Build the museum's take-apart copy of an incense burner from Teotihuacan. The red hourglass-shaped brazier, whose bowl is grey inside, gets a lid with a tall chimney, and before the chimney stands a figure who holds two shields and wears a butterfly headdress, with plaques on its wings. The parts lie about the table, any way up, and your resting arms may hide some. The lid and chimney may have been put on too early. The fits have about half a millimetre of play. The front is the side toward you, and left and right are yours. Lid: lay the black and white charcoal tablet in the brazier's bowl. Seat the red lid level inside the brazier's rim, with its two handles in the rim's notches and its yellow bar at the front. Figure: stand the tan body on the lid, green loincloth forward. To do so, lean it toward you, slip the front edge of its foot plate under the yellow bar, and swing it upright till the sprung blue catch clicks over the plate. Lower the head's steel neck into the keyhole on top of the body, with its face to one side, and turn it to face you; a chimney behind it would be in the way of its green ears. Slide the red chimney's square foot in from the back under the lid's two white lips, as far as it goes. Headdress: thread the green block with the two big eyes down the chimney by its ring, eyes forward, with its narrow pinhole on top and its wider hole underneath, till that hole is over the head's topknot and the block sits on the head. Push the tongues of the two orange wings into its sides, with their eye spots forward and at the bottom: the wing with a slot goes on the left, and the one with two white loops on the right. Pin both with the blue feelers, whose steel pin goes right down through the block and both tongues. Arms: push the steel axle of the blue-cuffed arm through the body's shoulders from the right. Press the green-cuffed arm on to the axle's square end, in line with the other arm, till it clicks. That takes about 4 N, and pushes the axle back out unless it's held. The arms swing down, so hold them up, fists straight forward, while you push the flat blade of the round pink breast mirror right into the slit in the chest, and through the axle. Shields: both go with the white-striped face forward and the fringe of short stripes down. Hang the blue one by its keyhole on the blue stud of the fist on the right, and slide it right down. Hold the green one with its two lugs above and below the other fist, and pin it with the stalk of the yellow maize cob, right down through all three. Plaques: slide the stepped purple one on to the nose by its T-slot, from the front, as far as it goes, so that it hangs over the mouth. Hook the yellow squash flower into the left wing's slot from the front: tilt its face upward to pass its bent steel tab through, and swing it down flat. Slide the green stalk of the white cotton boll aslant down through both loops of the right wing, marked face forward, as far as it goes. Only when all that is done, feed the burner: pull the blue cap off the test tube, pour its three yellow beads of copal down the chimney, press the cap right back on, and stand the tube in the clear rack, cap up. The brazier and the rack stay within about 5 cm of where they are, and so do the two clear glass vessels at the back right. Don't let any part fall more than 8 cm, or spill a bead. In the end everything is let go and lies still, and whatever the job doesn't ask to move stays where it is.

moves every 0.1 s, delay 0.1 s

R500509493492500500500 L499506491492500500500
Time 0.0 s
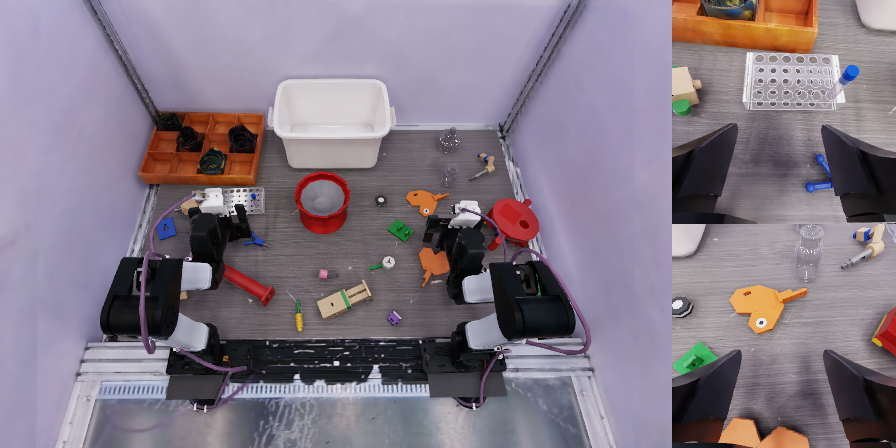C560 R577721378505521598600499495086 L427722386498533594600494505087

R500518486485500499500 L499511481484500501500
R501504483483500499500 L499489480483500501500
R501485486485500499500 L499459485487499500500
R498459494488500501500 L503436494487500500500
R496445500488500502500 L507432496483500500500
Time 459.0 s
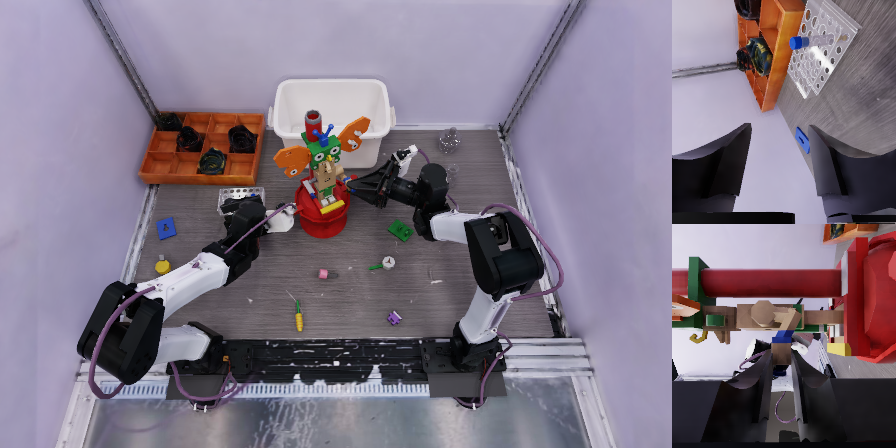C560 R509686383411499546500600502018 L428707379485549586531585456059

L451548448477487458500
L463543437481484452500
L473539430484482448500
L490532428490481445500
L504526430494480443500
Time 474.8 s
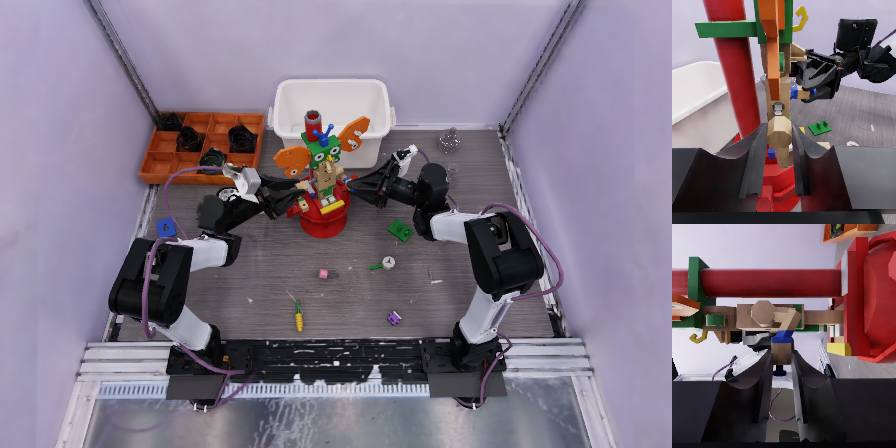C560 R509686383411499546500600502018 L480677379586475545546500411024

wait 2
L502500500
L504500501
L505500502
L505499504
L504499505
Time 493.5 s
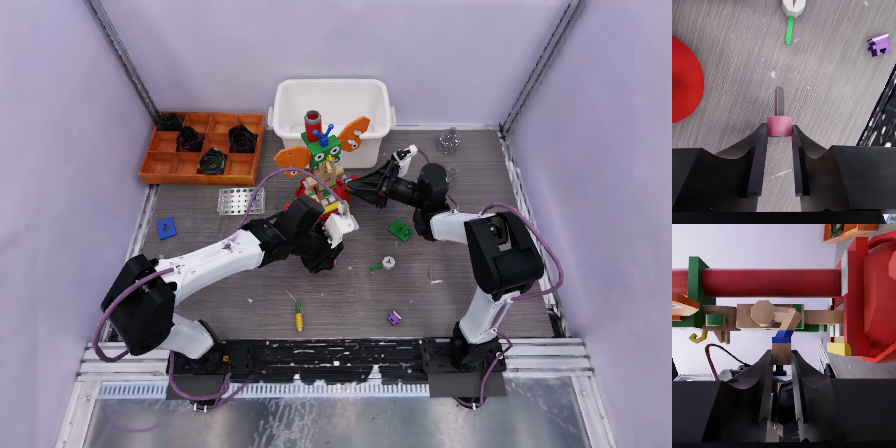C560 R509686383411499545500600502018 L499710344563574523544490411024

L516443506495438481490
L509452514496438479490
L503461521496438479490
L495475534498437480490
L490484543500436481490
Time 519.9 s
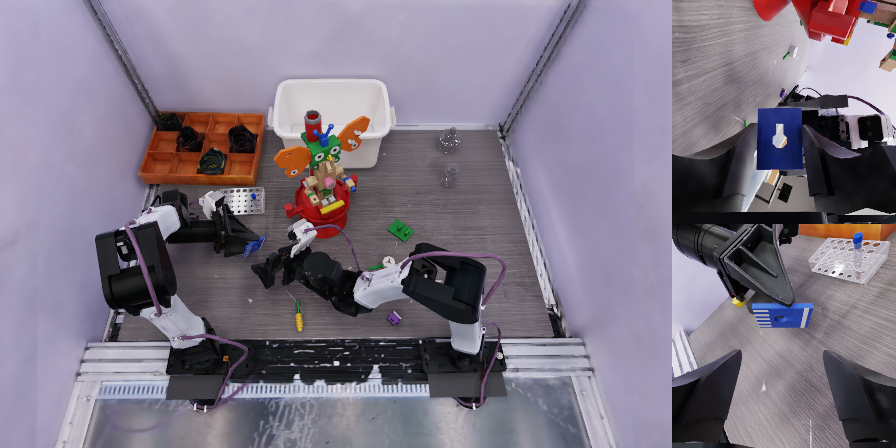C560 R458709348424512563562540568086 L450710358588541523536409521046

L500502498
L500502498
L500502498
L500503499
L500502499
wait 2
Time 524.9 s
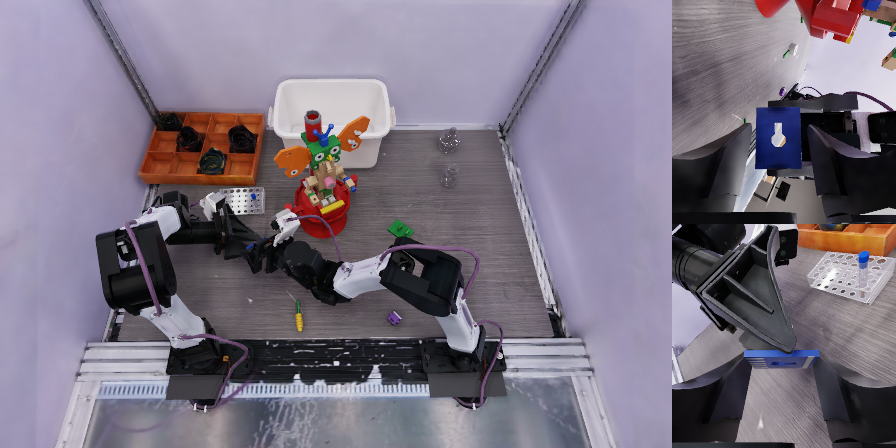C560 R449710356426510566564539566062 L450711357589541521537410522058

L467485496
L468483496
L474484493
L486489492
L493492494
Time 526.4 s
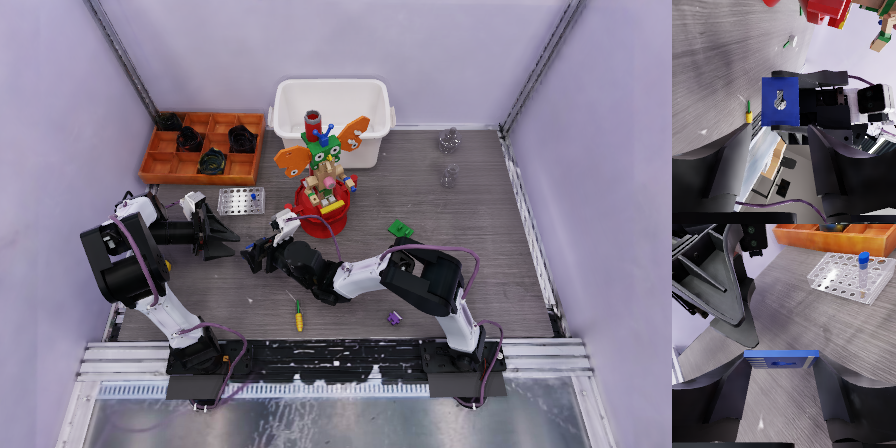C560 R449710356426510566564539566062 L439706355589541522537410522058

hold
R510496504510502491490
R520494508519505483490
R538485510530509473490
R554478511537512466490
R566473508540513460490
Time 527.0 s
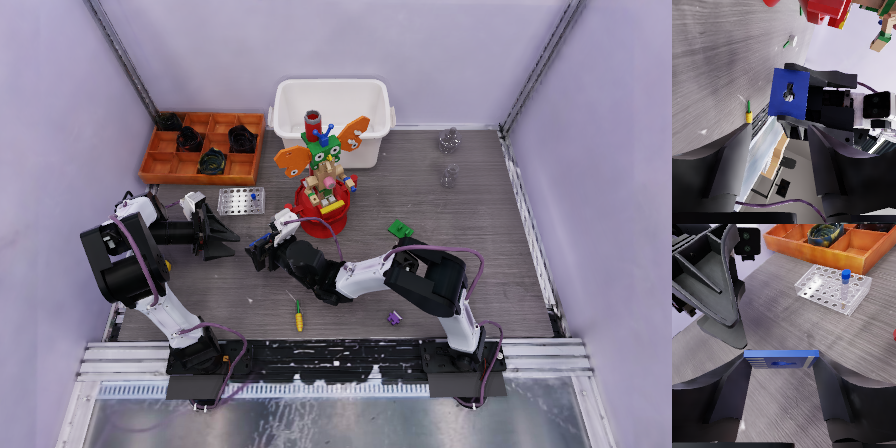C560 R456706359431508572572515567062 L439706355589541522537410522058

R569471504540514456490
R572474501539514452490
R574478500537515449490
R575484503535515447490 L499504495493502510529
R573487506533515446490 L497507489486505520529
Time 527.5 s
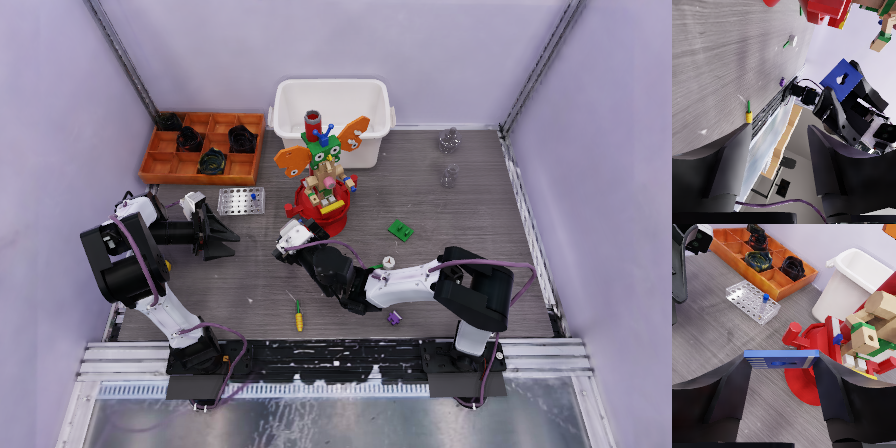C560 R480689360445500583574453549062 L439706355588542521538410523066

R569490514531516444490 L494500490485507536520
R566491521529516444490 L491489491487507547500
R564490528527517443490 L488470496495502555500
R566490533525519443490 L483459499500495558500
R560492529520517450490 L479446500508484556500
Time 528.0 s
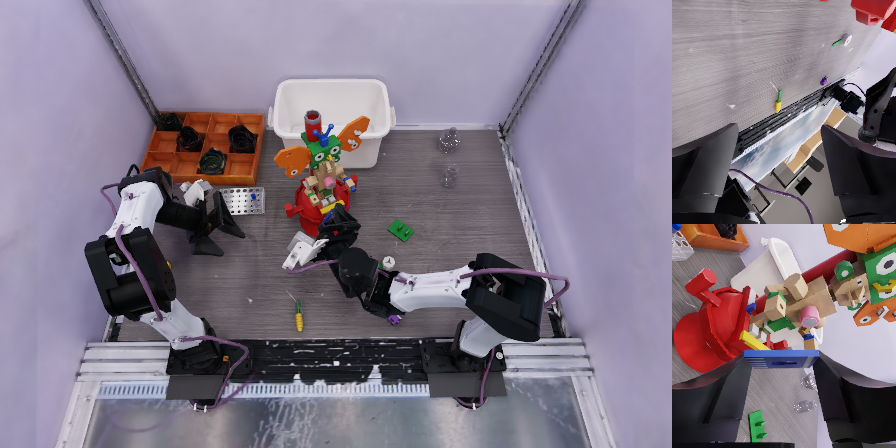C560 R502682366460499592535408515062 L437700355557582511579442521086

R553494524515515457490 L475437500515477554500
R533499522509510470490 L482426496522470542500
R517501522505507480490 L488418493528467531500
R505504519502504488490 L520430489523478512500
R498506516501503492490 L548446487516490497500
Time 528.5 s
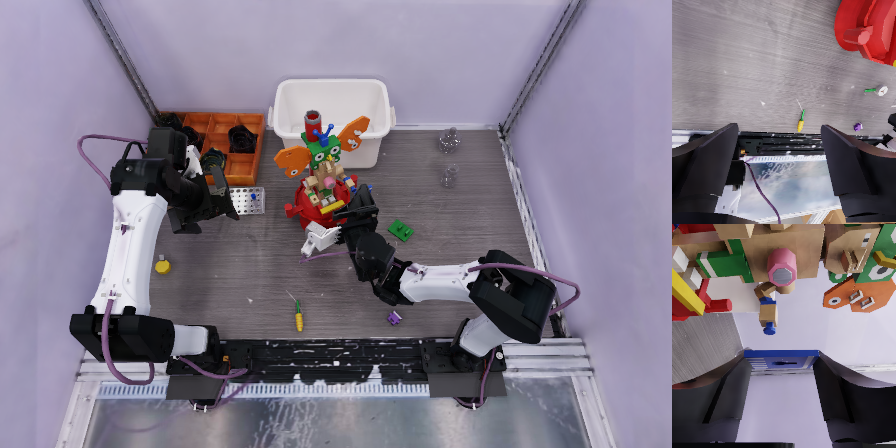C560 R515680375474499596504400500062 L436672354509589545593476528086

R494505512500501495490 L568473485503500489500
R495503507500500496490 L574491484494503486500
R497502505500500497490 L572493495494501489500
R497503504500500497490 L572488506497500491500
R497503504500500497490 L570474526506495492500
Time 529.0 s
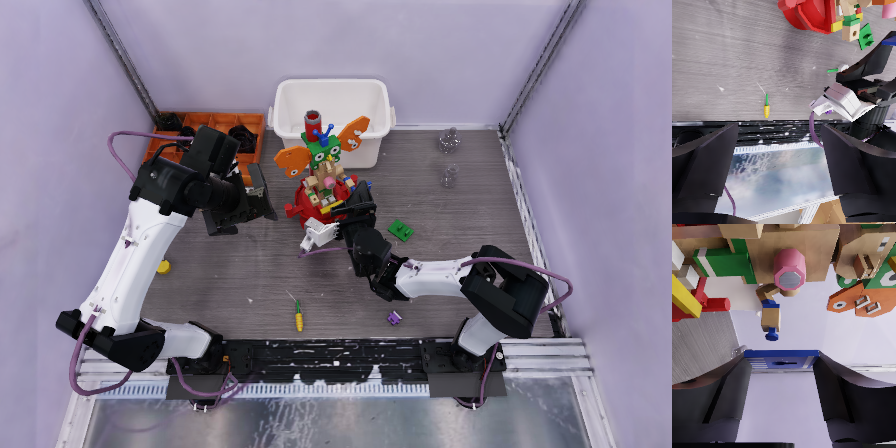C560 R514680376475500597502400500062 L465664347524589539592466518086

R497503504500500497490 L565465542512490492500
R498503504 L560462548516487492500
R499503503 L558463548517487491500
R499502501 L547471536514490492500
L538477526511493493500
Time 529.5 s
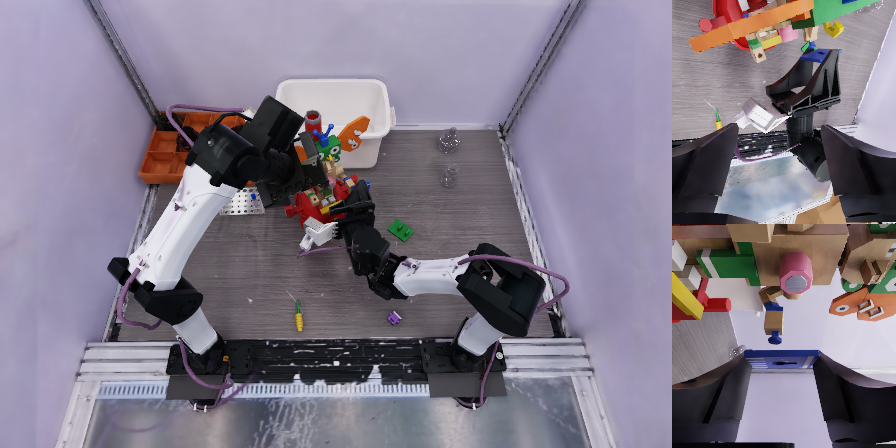C560 R513681378475500597499400500062 L490653361530580551588456517086

L520486516508494495500
L509490510506495497500
L503493506505495498500
L503493506505496498500
L503493505504496498500
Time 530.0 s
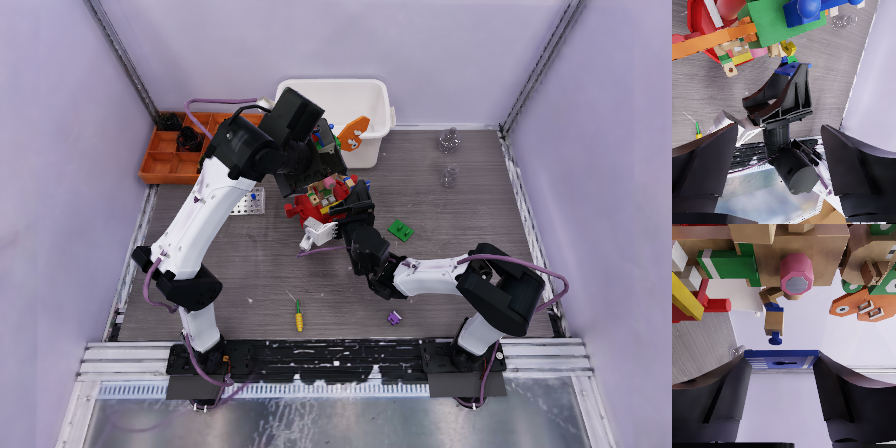C560 R513681378475500597499400500062 L494651364531578555587454518086

L503493505504497498500
L504493504504497497500
L503493504504498497500
L503494504503499498500
L501496502
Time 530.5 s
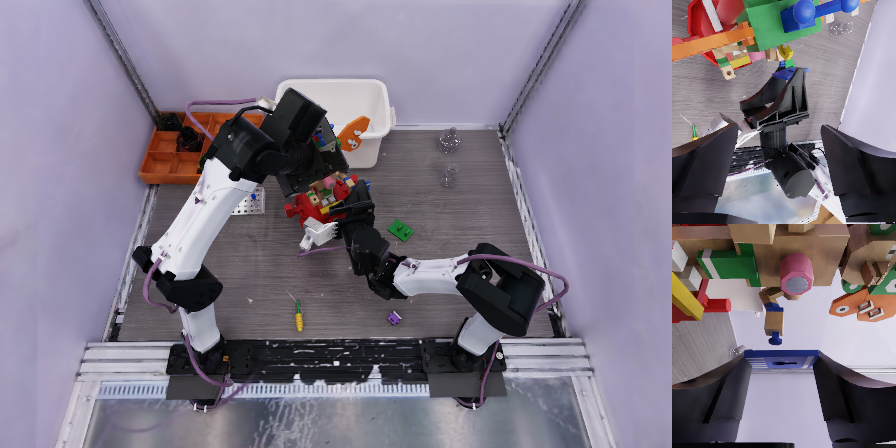C560 R513681378475500597499400500062 L495650365530576558586452519086

L500498500
L500498499
L500498499
L500498499
L499498499
L499499499
hold
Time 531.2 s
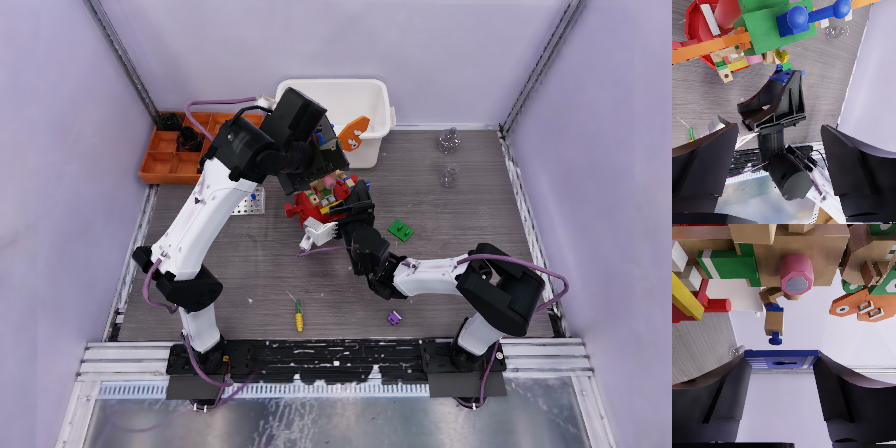C560 R513681378475500597499400500062 L496649365530575559585451519086

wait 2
R497501500501500500490
R494502500
R494502500502500501490
R495500501
R495498501502500502490
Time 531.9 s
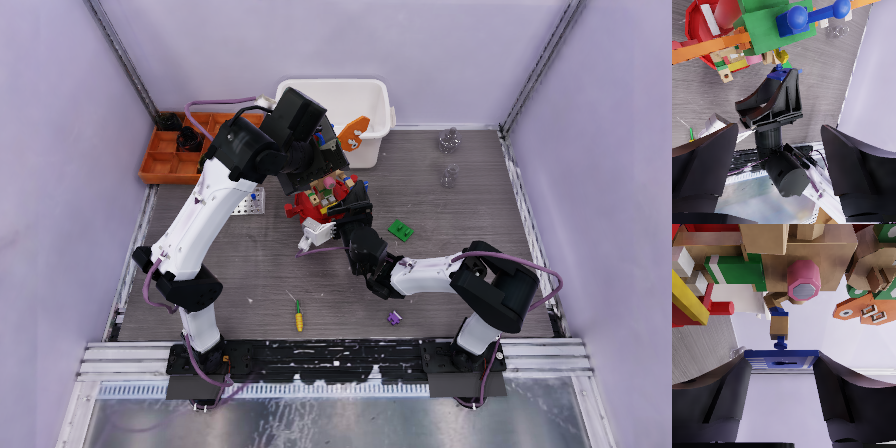C560 R512683378475500597499400500062 L496649365530575559585451519086

R496497502
R497497503
R498498502
R499498501
hold
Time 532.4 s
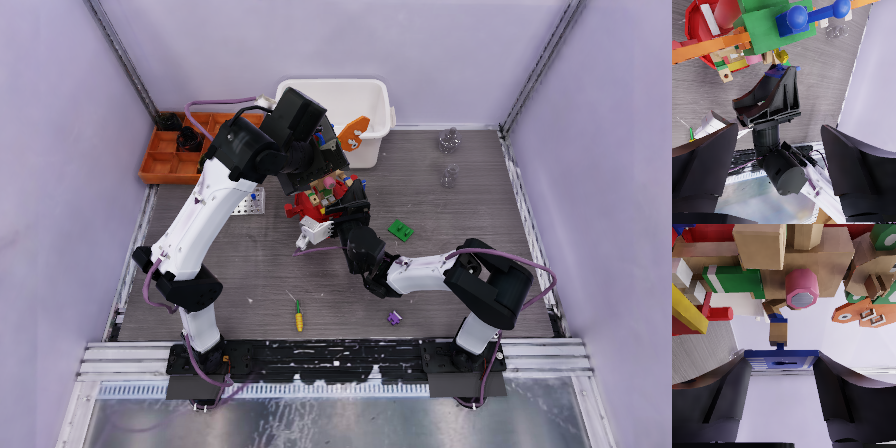C560 R511682379475498597500400498062 L496649365530575558585451519086

hold
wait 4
R498499499501500499490
R497500499501500498490
R497500499
R498501499
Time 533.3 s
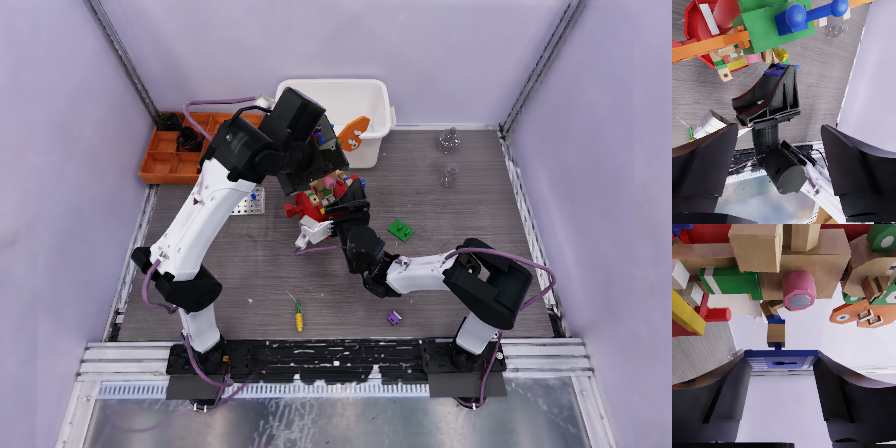C560 R511682379475498597499400497062 L495649365531575558585451518086

R499501498
R499500498
R499501498
R499501498
R499501498
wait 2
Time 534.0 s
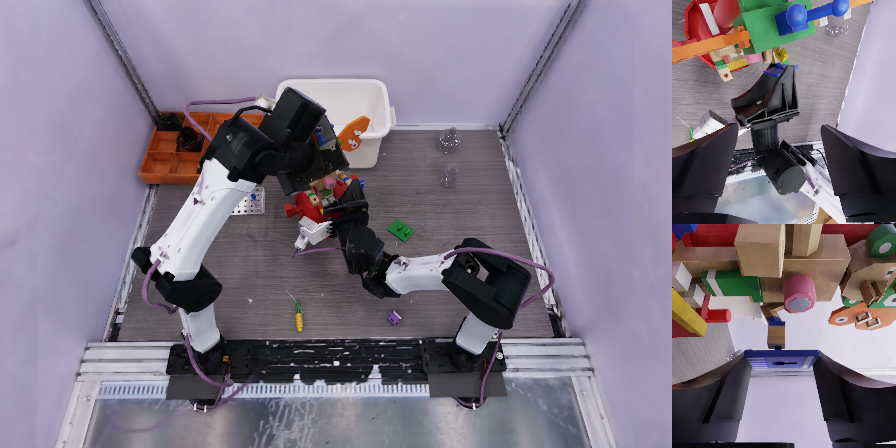C560 R510682379474498597499400497062 L495649365531575558585451518086

hold
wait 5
R502501501502500499490
R503502501504500499490
R503502501504500499490
R503503500
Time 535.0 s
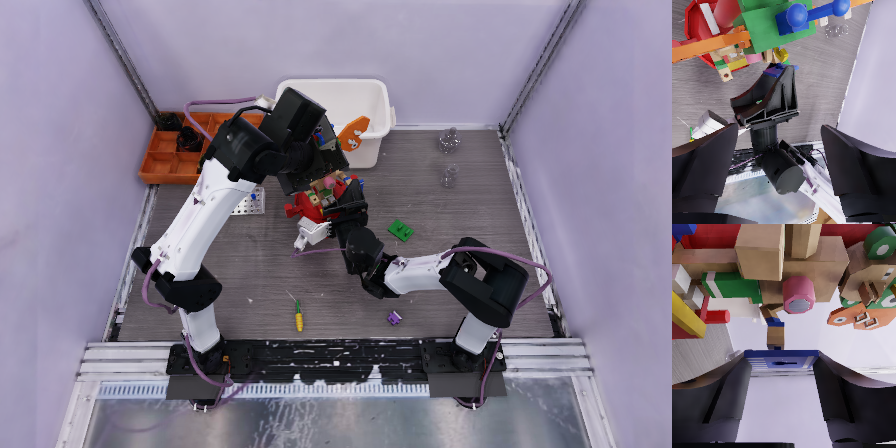C560 R510682379475495597499400495062 L495649365531575558585451518086

R504503500
R504503500
R504504500
R504504500
R503505499
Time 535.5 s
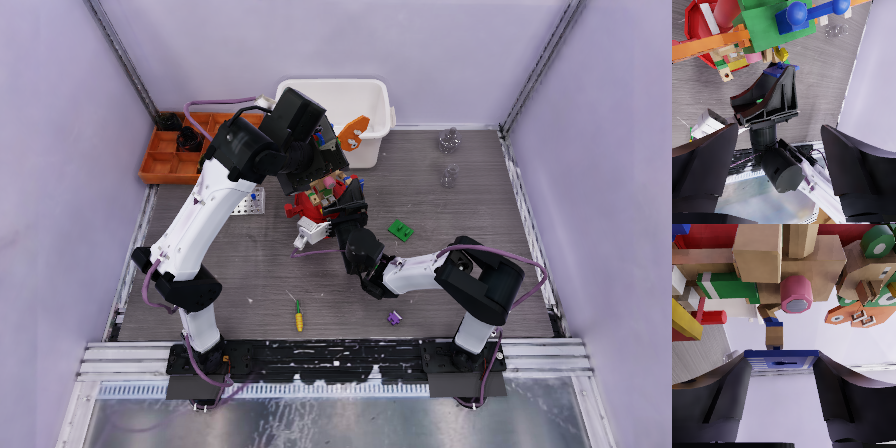C560 R510681379475494597499400493062 L495649365531575558585451518086

R502504499
R500503499
hold
hold
hold
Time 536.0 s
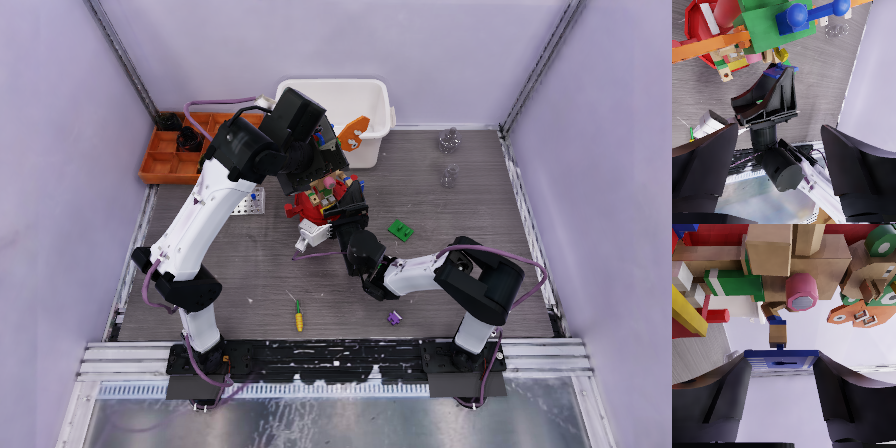C560 R510682379474494596498400493062 L495649365531575558585451518086

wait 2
R501500501
R501500502
R501500503
R501500504
R502500504
R502500503
R501500502
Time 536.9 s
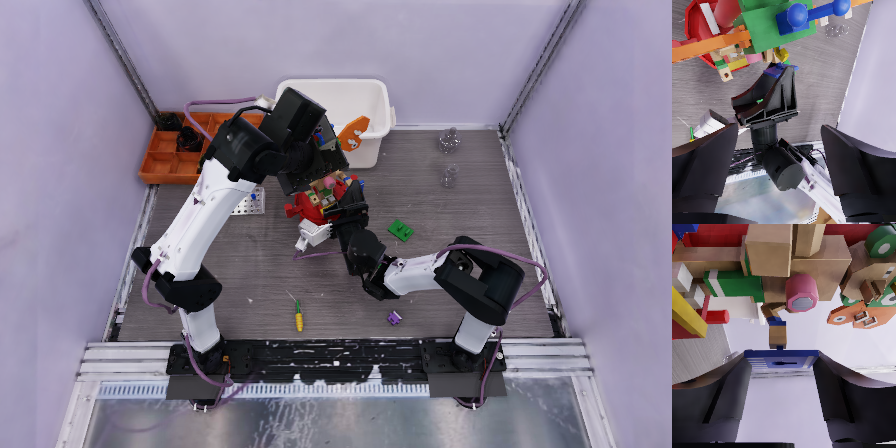C560 R510682379474494596498400493062 L495649365531575558585451518086

R500500502
R500500503
R499500504
R499499505
R498498505
R497498504
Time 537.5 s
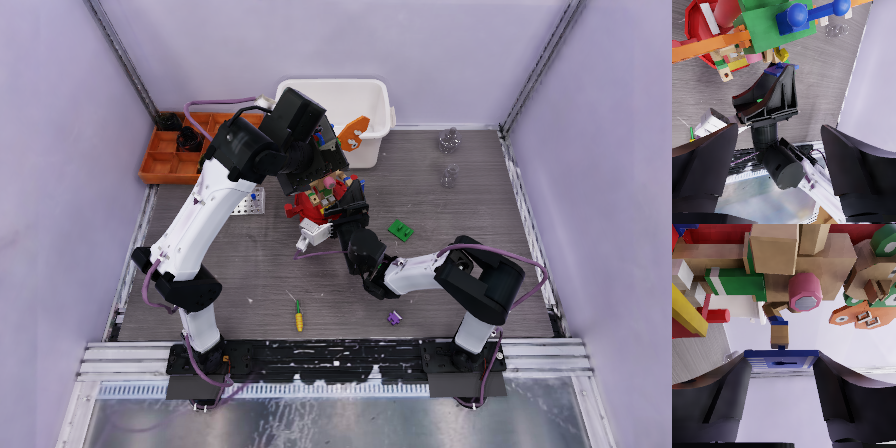C560 R511683380474495596497400494062 L495649365531575558585451518086

R497498503
R497497503
R497497503
R497497503
R497497503
R497497503
R497497503
R497497502
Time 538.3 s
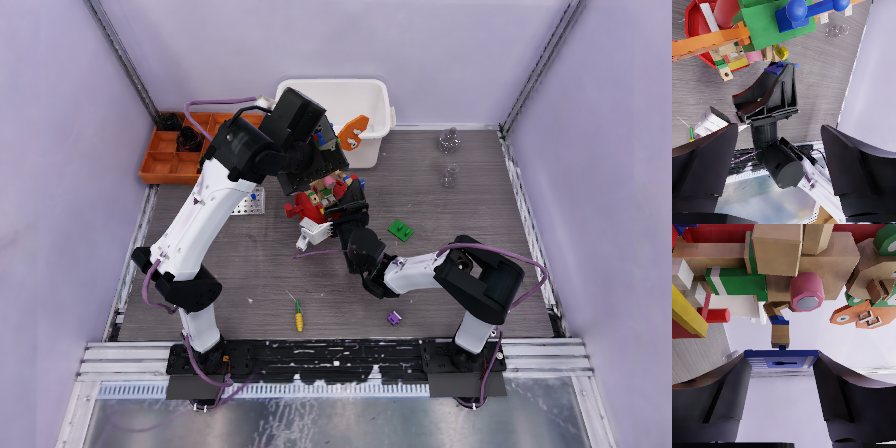C560 R510683380475495597497400494062 L495649365531575558585451518086

R497497501
R497497501
R497497501
R497497500
R497497500
R497498500
R497498500
R497498500
R498498497501498502490
R499498495502497502490
R500498493502497503490
R502499492503497503490
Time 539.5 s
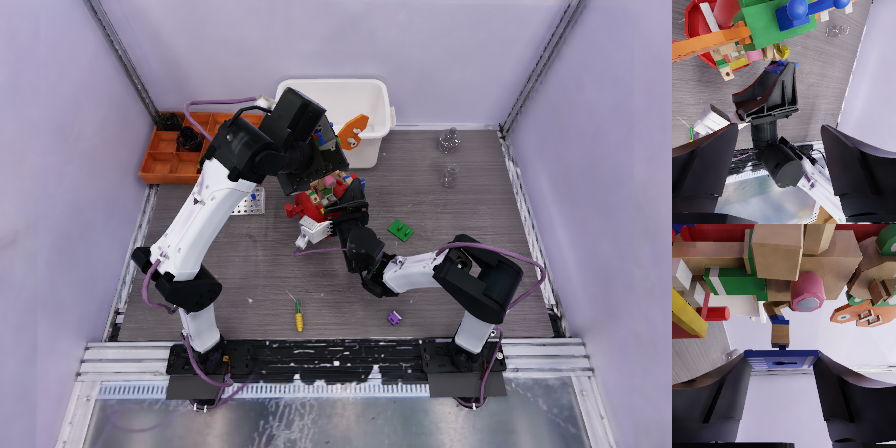C560 R511682381476495597497400494062 L495649365531575558585451518086

R502500492502497503490
R502501492502497502490
R502503493501497501490
R502504493
R504505493
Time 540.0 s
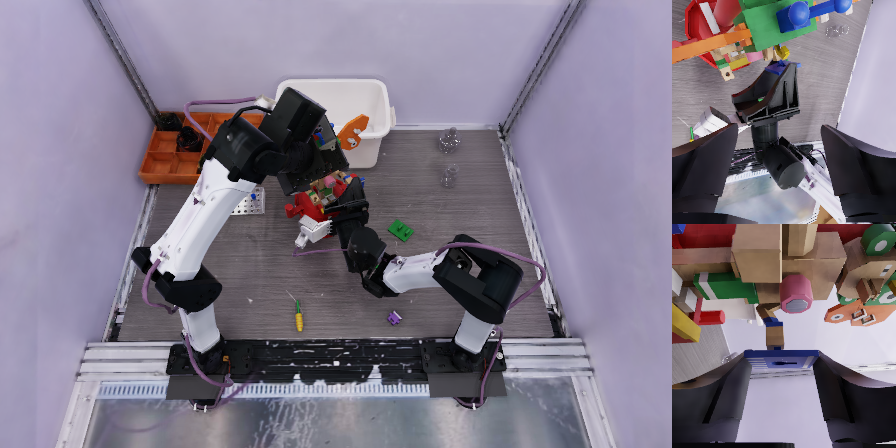C560 R510681380475492596500400492062 L495649365531575558585451518086

R503505493
R504505494
R506504496
R506503498
R507502499499503500490
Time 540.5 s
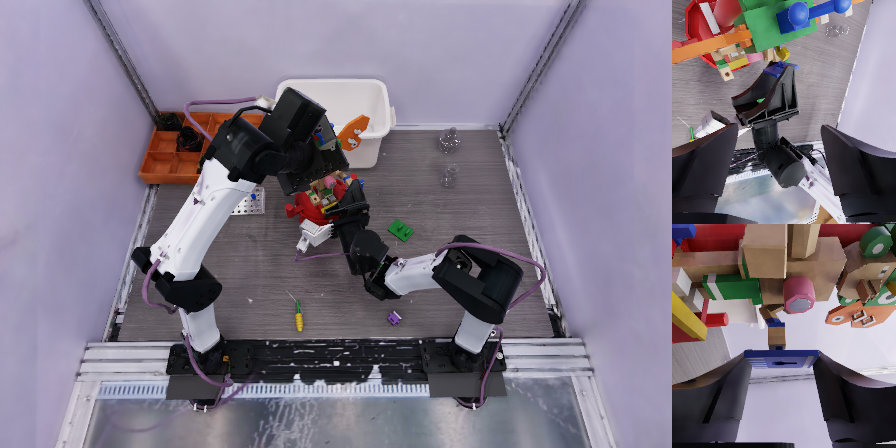C560 R510682379470492595500400491062 L495649365531575558585451518086

R507500499499504500490
R507500499499504500490
R507499500499504500490
R505500500499503500490
R503502500
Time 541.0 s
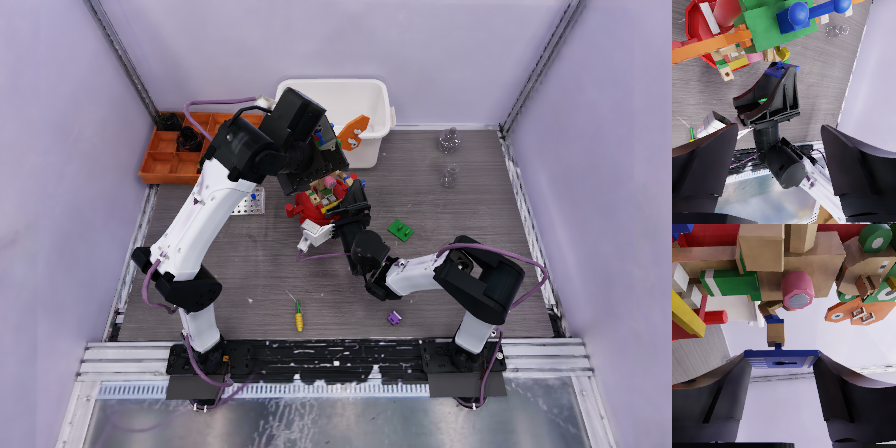C560 R511681379472491596501400491062 L495649365531575558585451518086

R501504500
R500504500
R499503500
R499503500
R498502500
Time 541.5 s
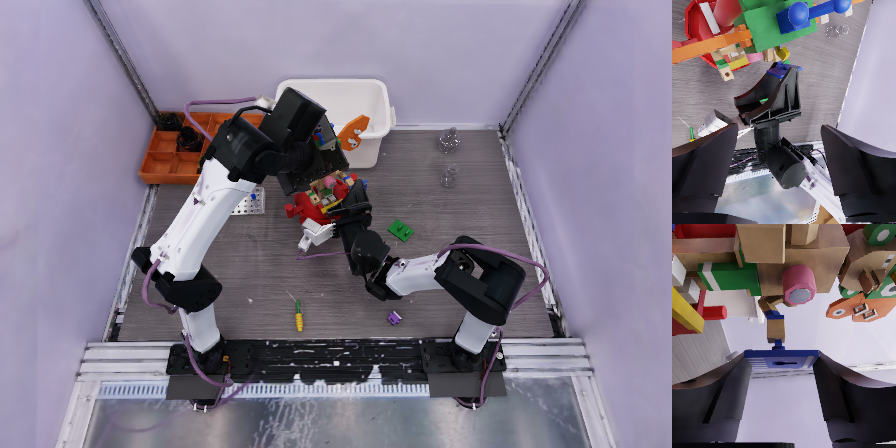C560 R512682379474492596500400492062 L495649365531575558585451518086

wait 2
R498500500499500499490
R497500501
R497500502498500498490
R496498502498500499490
R496495502
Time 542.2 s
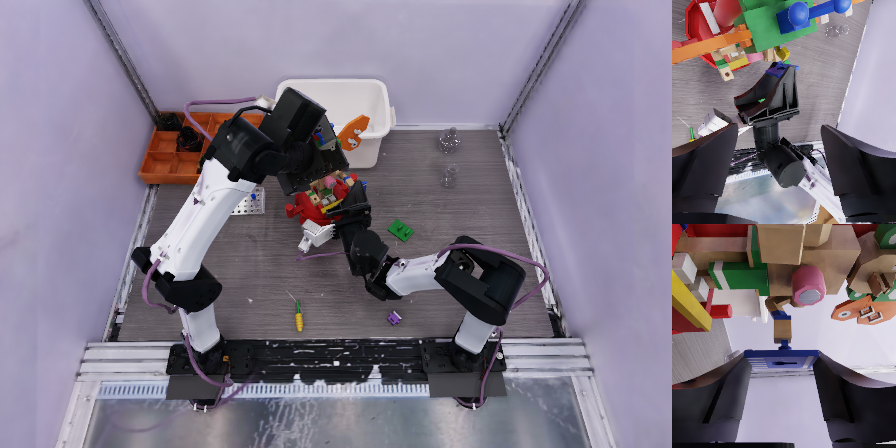C560 R512684379474496596497400495062 L495649365531575558585451518086

R497492502
R497488502
R497487502502500503490
R497487502502500503490
R497487502502500503490
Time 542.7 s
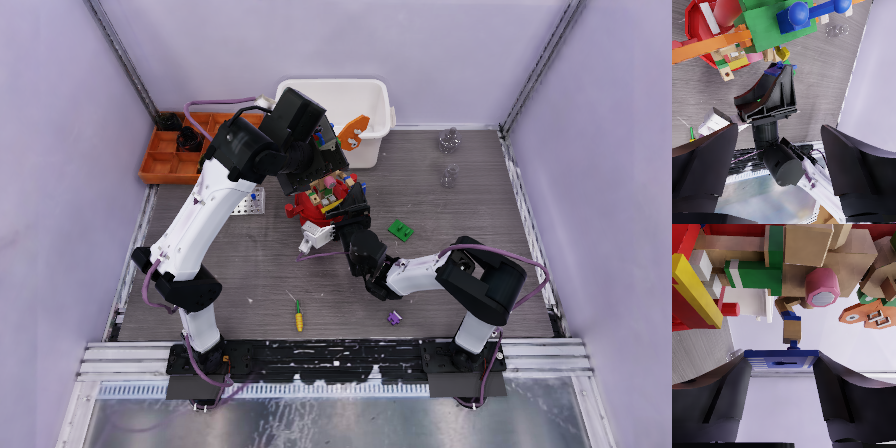C560 R511685379473498596495400496062 L495649365531575558585451518086

R497490501501500503490
R499494500
R499499500
hold
R500502500
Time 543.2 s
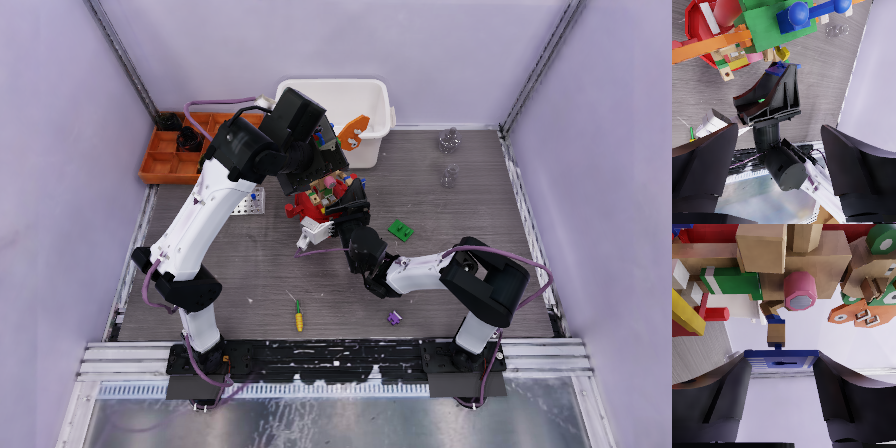C560 R511682380473496596498400495062 L495649365531575558585451518086

hold
hold
hold
R500501500
R499501500
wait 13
R500502500500501500490
R500502500500502500490
R500502500
hold
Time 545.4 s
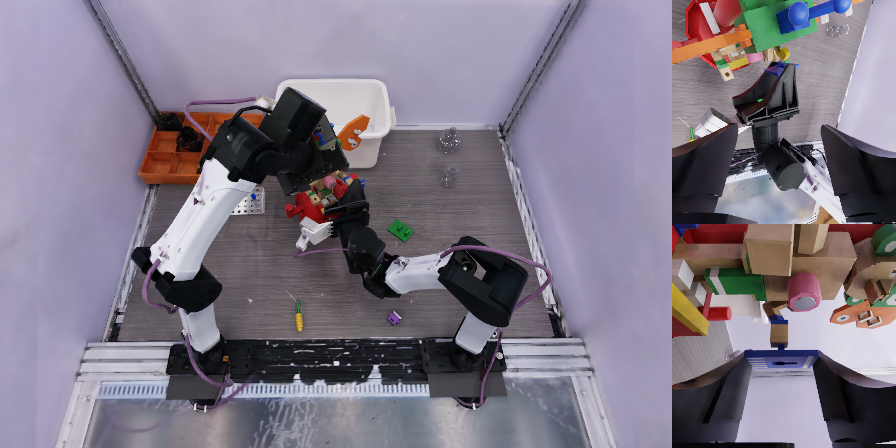C560 R511683380474497597498400496062 L495649365531575558585451518086

R501498500
R501498500
R501498500
hold
hold
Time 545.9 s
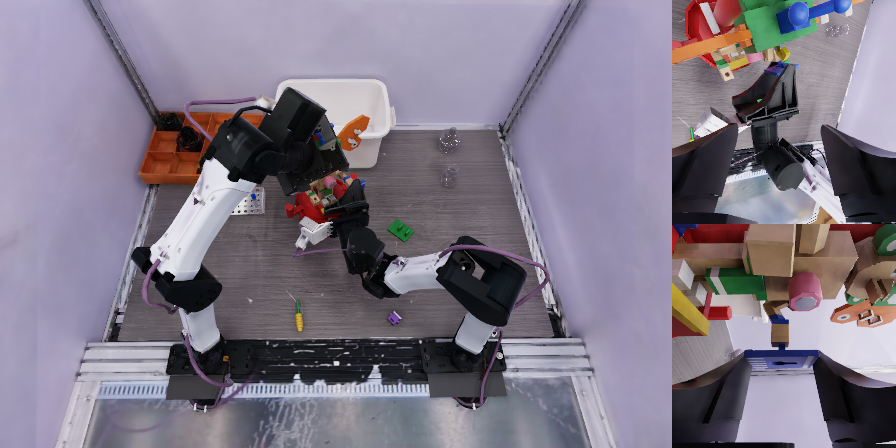C560 R511682380475496597498400495062 L495649365531575558585451518086

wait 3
R500500502
R500500503
R500500503
R500500503
R500501503
R500501503
R500501502
hold
R499501502
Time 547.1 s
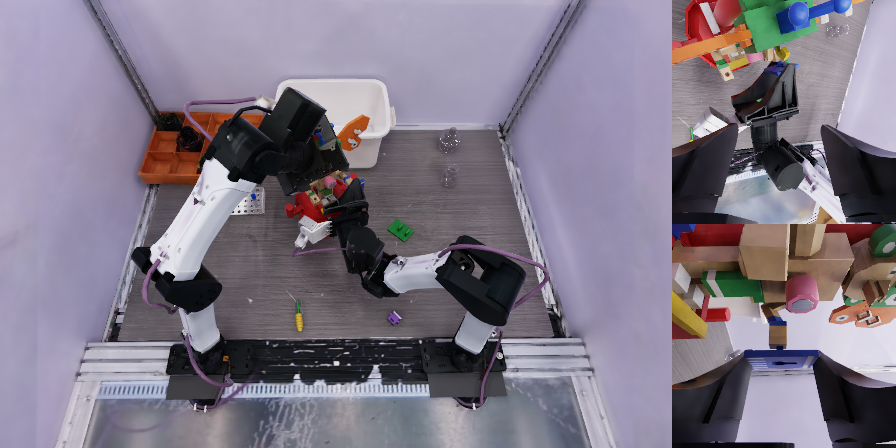C560 R510682380475496597499400495062 L495649365531575558585451518086

R498501502
R498501503
R498501503
R498501503
R499500503
R498501502
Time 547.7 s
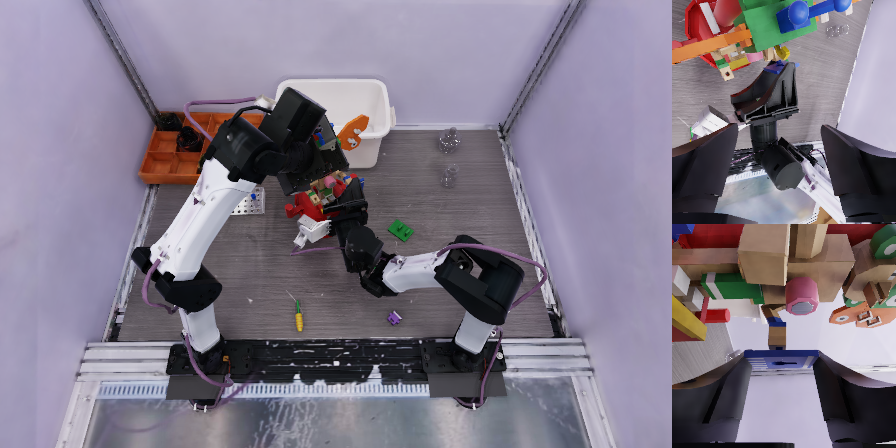C560 R510682380476495597499400495062 L495649365531575558585451518086

R498501502
R498501501
R498501501
hold
hold
hold
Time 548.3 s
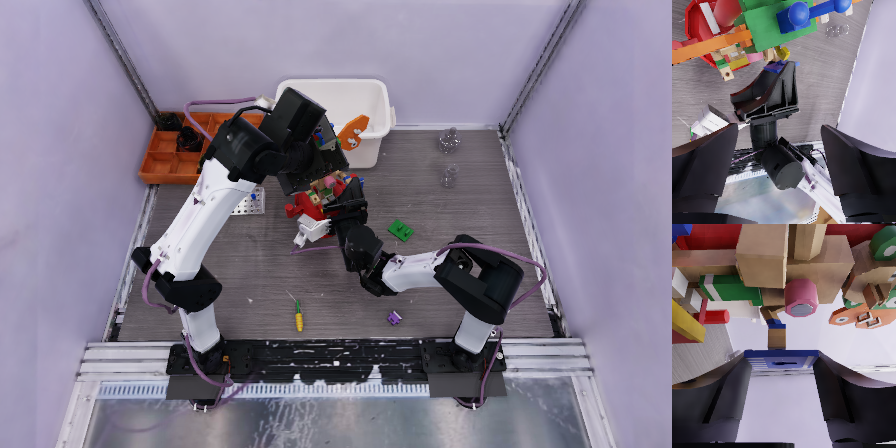C560 R510682381476495597499400495062 L495649365531575558585451518086

hold
R498501502
R497501504
R496500505
R496501505
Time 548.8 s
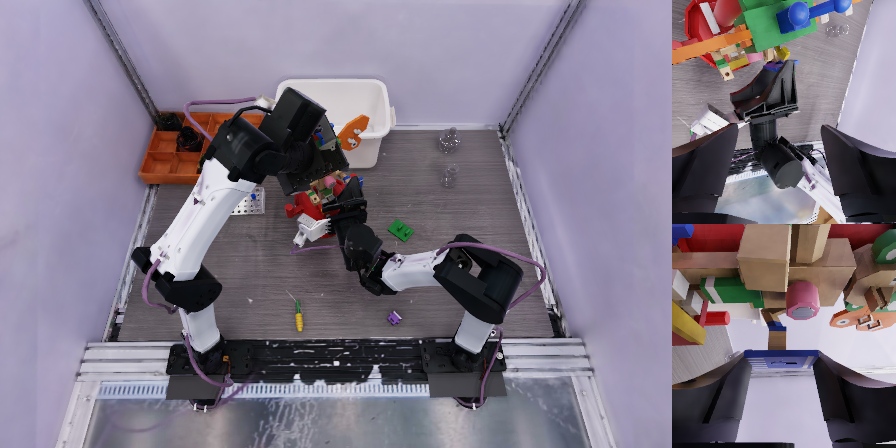C560 R509682382475496597499400495062 L495649365531575558585451518086

R498501503
R500501502
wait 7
R502502501
R502504502
R502506502
R502508502
R502509501
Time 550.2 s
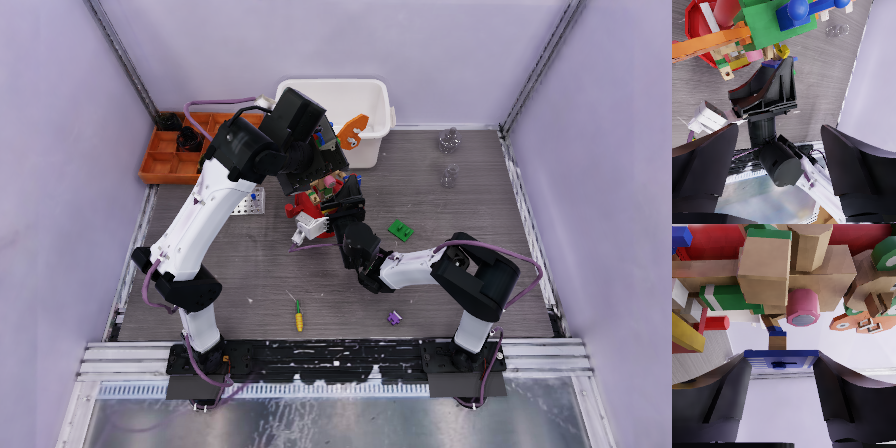C560 R509682383475495597499400495062 L495649365531575558585451518086

R502511501
R501513501
R501515501
R501517501
R501519500498499497490
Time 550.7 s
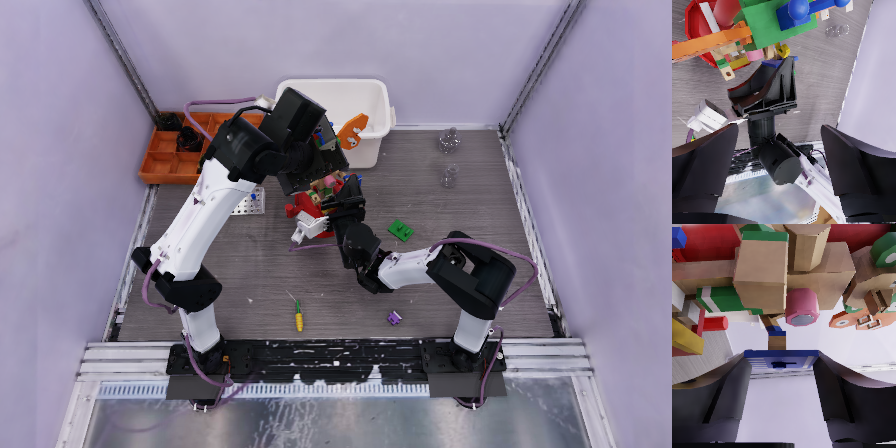C560 R509682383476493597501400493062 L495649365531575558585451518086

R501518500497499497490
R501518500497499497490
R501518500496499497490
R501518500496499497490
R501518500496498497490
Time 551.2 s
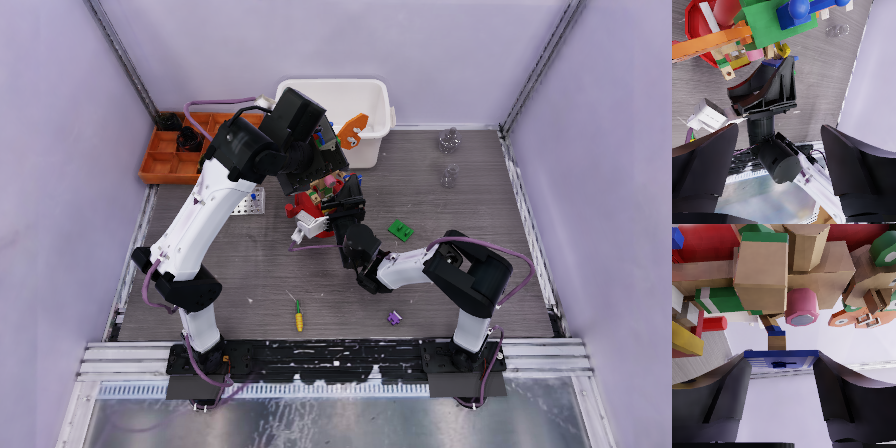C560 R509682383477491597502400491062 L495649365531575558585451518086

R501519499496498496490
R501518499496498496490
R501519499496499496490
R501519499496499496490
R501519499496499496490
R501519499496499496490
R501518499495498496490
R501519499495499496490
R501516499495499496490
R501513499495498496490
R501510499495498496490
R501507499495498496490
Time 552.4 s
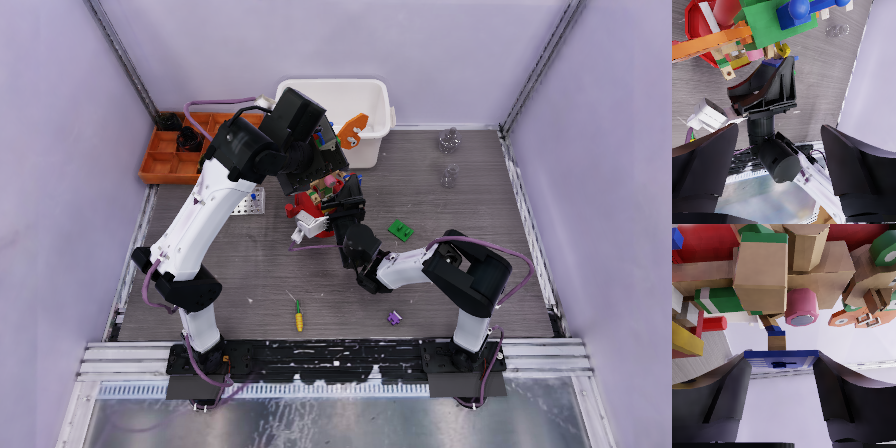C560 R509682383477491597502400491062 L495649365531575558585451518086

R501505499496499496490
R501502499496499497490
R501501500497498498490
R502502500497498498490
R502502500497498499490
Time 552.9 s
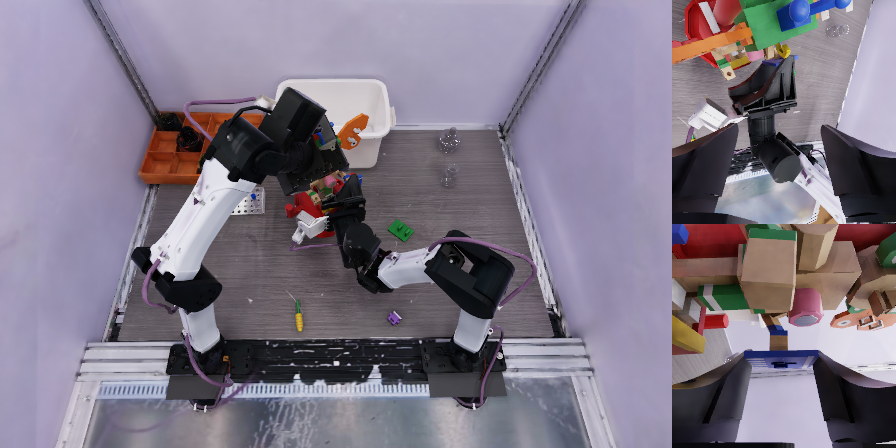C560 R509682383477493597499400493062 L495649365531575558585451518086

R502503500498498499490
R502504499
R501505499
R502506499
R502507499
R502507499
R502507499
R502507499
R502507499
R502506499
R501506499
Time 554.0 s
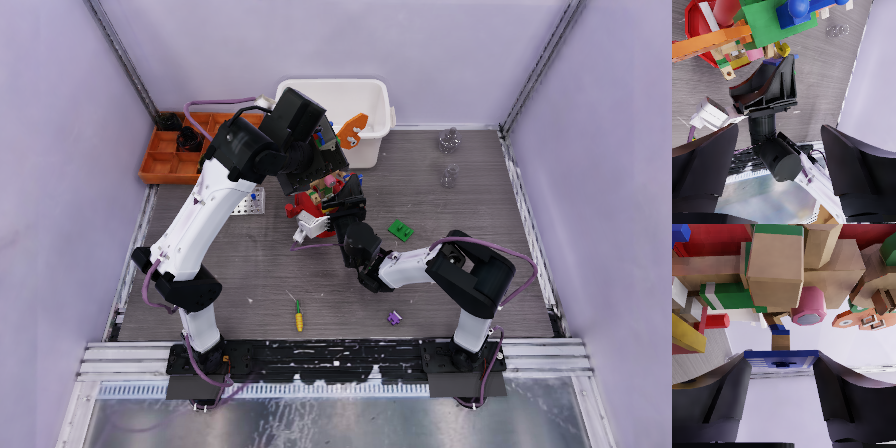C560 R509684384475495597499400494062 L495649365531575558585451518086

R501502499
hold
R501499499
R501498499
R501497499
